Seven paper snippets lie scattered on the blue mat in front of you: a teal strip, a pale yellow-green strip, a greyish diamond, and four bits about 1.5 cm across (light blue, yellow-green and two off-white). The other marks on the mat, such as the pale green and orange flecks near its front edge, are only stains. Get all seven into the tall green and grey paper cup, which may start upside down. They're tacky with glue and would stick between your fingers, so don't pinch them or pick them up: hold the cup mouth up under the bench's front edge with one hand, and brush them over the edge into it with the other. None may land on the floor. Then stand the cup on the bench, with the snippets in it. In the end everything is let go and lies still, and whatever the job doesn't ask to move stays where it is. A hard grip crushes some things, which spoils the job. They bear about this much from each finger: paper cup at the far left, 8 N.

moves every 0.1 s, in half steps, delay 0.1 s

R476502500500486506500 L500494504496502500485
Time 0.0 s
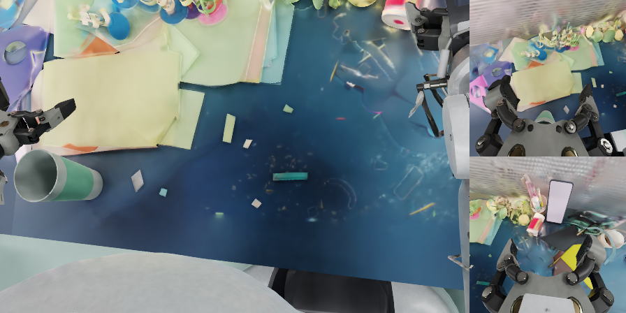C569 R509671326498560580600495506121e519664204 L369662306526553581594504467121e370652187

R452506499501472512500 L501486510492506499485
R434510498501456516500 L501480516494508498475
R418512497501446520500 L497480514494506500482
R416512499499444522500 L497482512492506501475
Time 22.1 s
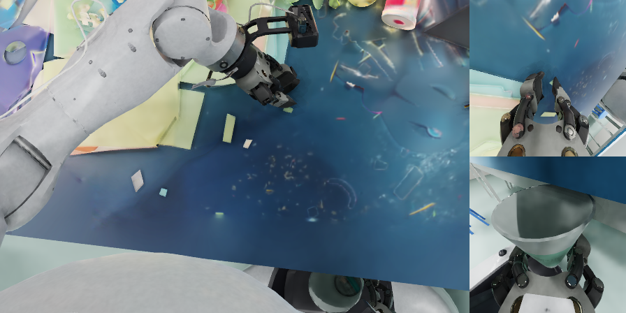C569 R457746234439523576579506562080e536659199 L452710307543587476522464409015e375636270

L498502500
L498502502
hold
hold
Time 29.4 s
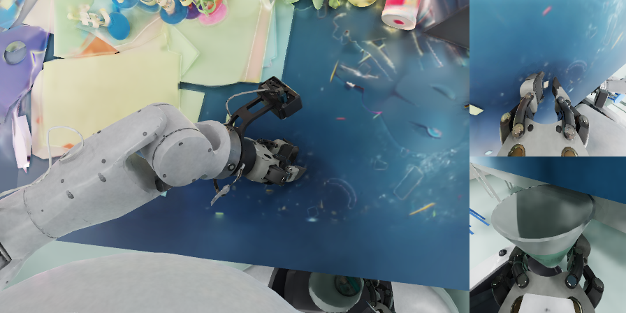C569 R457746234439523576579506562080e536659199 L456709278549587499563464431015e356647246

L537502446500536500500
L535502444500540502500
L530500440502540502500
L528500438502540500500
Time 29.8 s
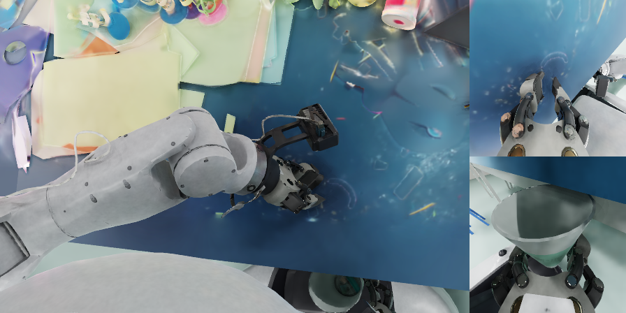C569 R457746234439523576579506562080e536659199 L463710266547587486542464417015e362648248

L522500432500538500500
L516500435500536500500
L510500433500534502500
L510500431502532502500
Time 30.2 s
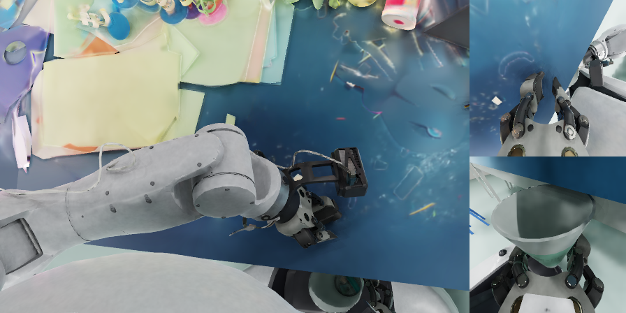C569 R457746234439523576579506562080e536659199 L467710252541587473517464409015e367649251

L506500432502530500500
L502500432500528500500
L499500448500518500500e507494514
L499500460500510500500e501492516
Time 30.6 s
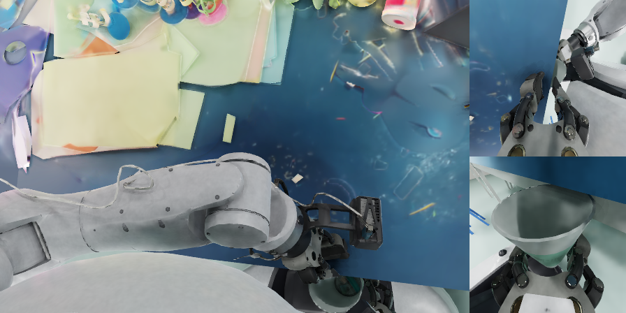C569 R457746234439523576579506562080e536659199 L468710238535587466499464407015e370650251

L495500482
L496500492
L498494502
L498490506
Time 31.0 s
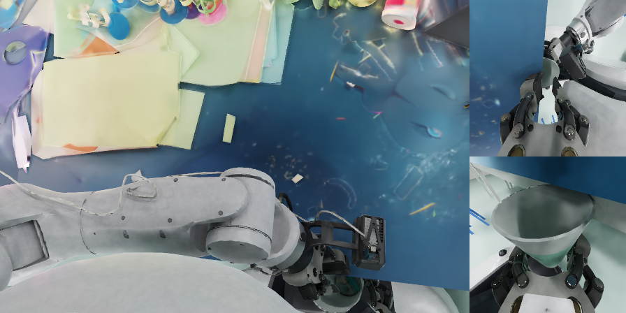C569 R457746234439523576579506562080e536659199 L468709234534587465495464407015e370648253

L482476531500490500500e475476524
L465466554500480500500e451466525
L449478581504476502500
L443490588502472502500
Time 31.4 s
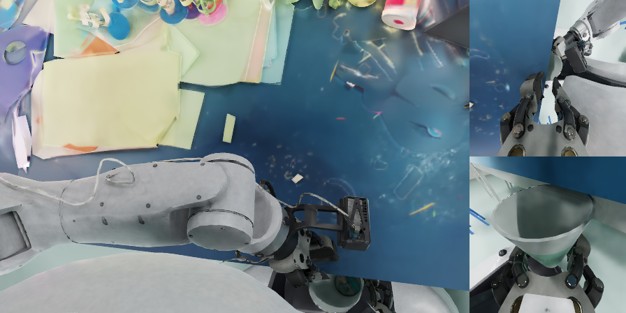C569 R457746234439523576579506562080e536659199 L464704241537587467503463407015e364645256

L440498592502470502500
L440500592502470500500
L440500592500470500500
L440500592500470502500
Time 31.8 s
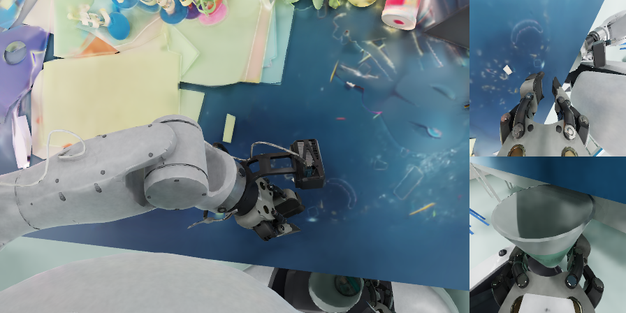C569 R457746234439523576579506562080e536659199 L452703259544587476522464410015e352639254

L440502592502472502500
L440502592502472502500
L438502592500470502500
L438500592500470502500e477490485
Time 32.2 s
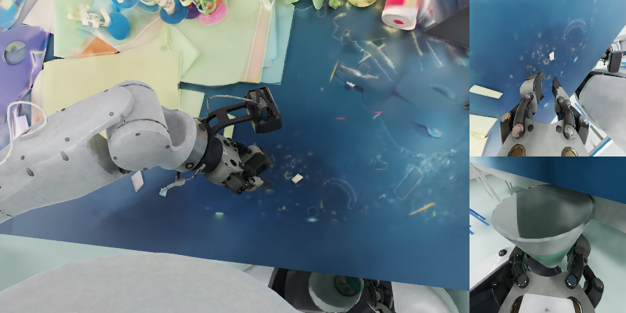C569 R457746234439523576579506562080e536659199 L441703277547587485540463416015e345634252

L438500592502470502500e483494485
L439502588500470500500
L439504584500472500500
L439502584500472502500
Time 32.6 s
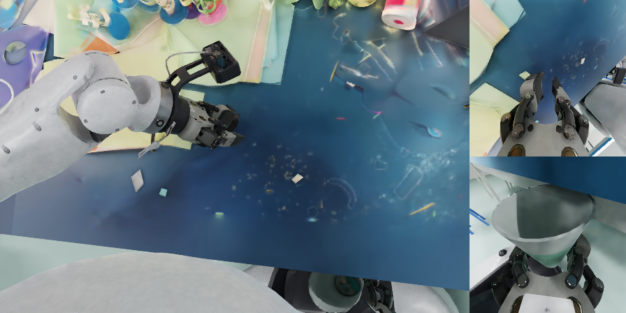C569 R457746234439523576579506562080e536659199 L430703295549587495557463426015e342633251

L461518557500482502500
L482536529502492502500
L494534504
L496522496
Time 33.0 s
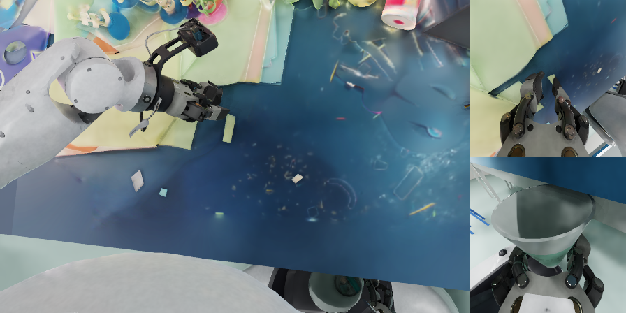C569 R457746234439523576579506562080e536659199 L423708305549587501565464433015e342632251

L498510498
L500506500
L500506500
L498506500
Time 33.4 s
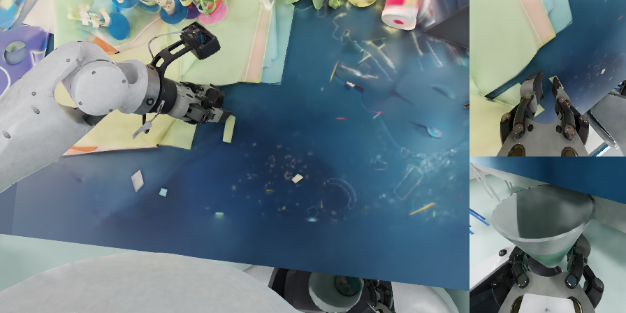C569 R457746234439523576579506562080e536659199 L423710305549587501565464433015e343633251

L498504498
L498504498
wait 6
L498500498
L498498498
L513498485498490500500
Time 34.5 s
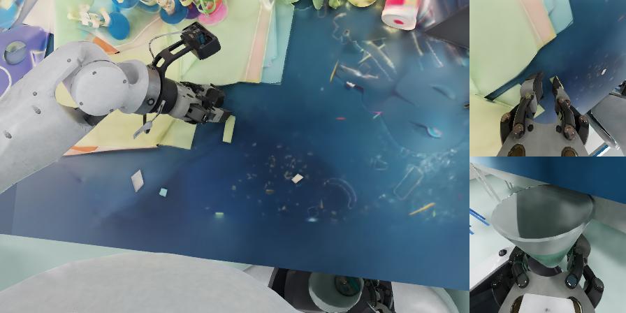C569 R457746234439523576579506562080e536659199 L423710305549587501565464433015e343633251

L526498474500480500500
L540498463500480498500
L540498463500480498500
L542498465500486500500
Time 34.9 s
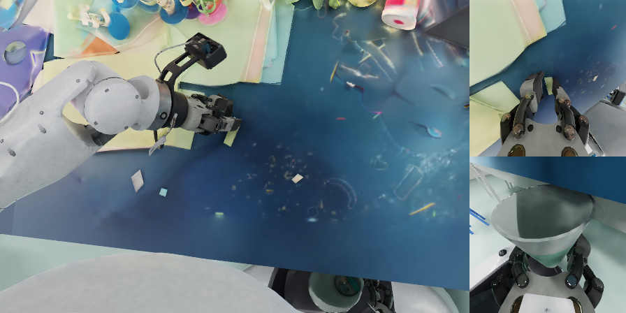C569 R457746234439523576579506562080e536659199 L429710300548587508574465442015e342635248

L546498463
L548498465
L548498467
L548498467
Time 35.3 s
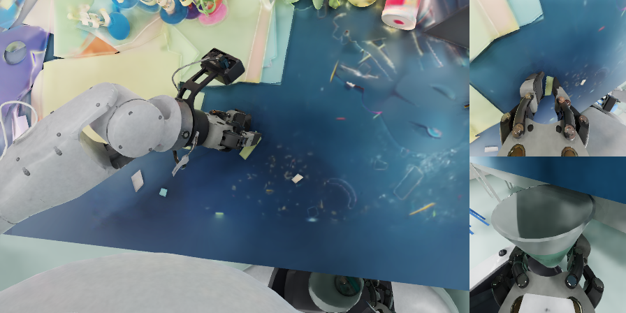C569 R457746234439523576579506562080e536659199 L437710294547587510576465446015e345639246

L548498465e523524491
L546498465500508498500e526522494
L548498463498516498500
L546498461500524500500
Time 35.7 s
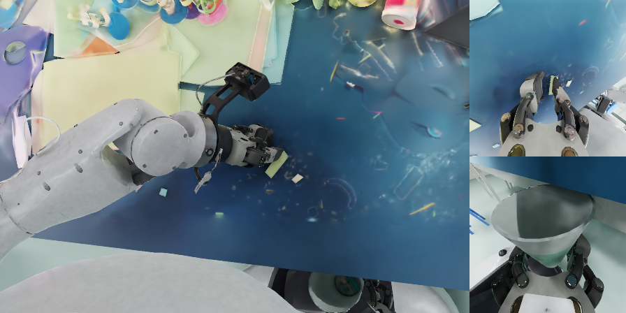C569 R457746234439523576579506562080e536659199 L447710286548587508574464443015e349642246

L546498459500532500500
L541498455500534500500
L539498455500534500500
L539498447500538500500
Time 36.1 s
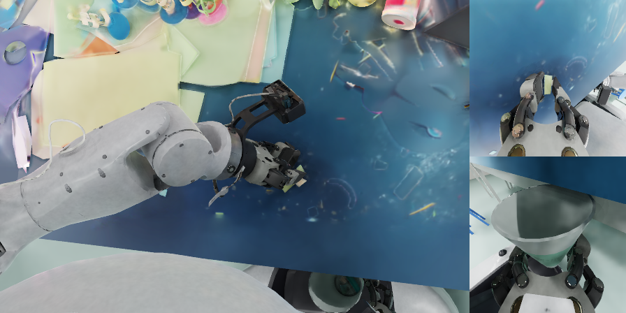C569 R457746234439523576579506562080e536659199 L456710276549587496559464428015e355644249

L537498446502540500500
L532498440500540500500
L530498436500540500500e535512508
L524498434502540500500e530512504
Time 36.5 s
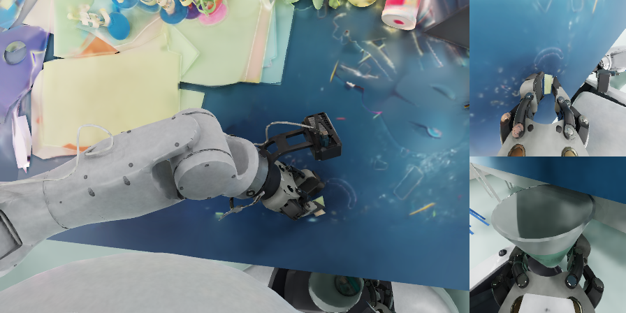C569 R457746234439523576579506562080e536659199 L463710263546587482535464414015e361645253

L520498429500538500500
L516500429500522500500
L514498433500508500500
L512498429
